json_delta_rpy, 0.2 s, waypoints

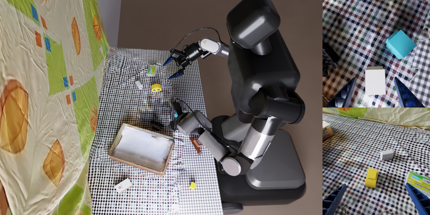R 340 -324 140, 78 20 -59, 27 -96 3, 101. L 300 -8 42, 18 -48 -86, -94 -35 0, 61. Camera 413 694 1259, -2 -56 -83, -100 3 0

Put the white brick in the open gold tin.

{"left": {"position": {"x": 0.0, "y": -1.9, "z": -6.9}, "rotation": {"roll": -0.1, "pitch": -0.1, "yaw": -0.2}, "grip": 0.59}}
